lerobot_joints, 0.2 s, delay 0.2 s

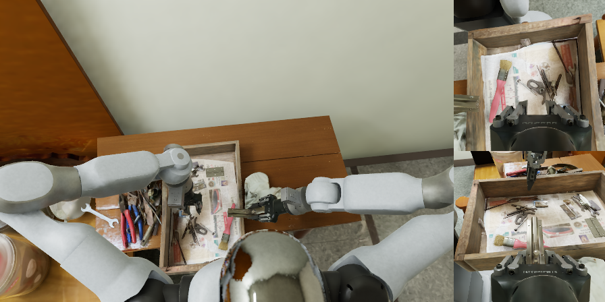R joints -127 -36 59 134 68 -10 -9, 265 -42 128, 7 67 -74, 99 -11 -1, 32. L joints 120 45 -67 -123 -5 -30 52, 275 151 137, -21 -11 -97, 5 99 -12, 32. Camera -1 56 1182, 44 -3 -90, -6 -100 0
{"right_j1.pos": -127.3, "right_j2.pos": -35.5, "right_j3.pos": 58.5, "right_j4.pos": 133.6, "right_j5.pos": 67.6, "right_j6.pos": -10.2, "right_j7.pos": -8.8, "right_grip.pos": 31, "left_j1.pos": 119.7, "left_j2.pos": 44.8, "left_j3.pos": -67.2, "left_j4.pos": -123.3, "left_j5.pos": -5.4, "left_j6.pos": -30.1, "left_j7.pos": 52.2, "left_grip.pos": 31}

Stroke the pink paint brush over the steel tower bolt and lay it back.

{"right_j1.pos": -133.5, "right_j2.pos": -46.4, "right_j3.pos": 68.0, "right_j4.pos": 124.8, "right_j5.pos": 71.6, "right_j6.pos": -9.3, "right_j7.pos": -12.2, "right_grip.pos": 0, "left_j1.pos": 115.6, "left_j2.pos": 40.0, "left_j3.pos": -64.4, "left_j4.pos": -126.1, "left_j5.pos": -7.0, "left_j6.pos": -22.2, "left_j7.pos": 57.2, "left_grip.pos": 33}
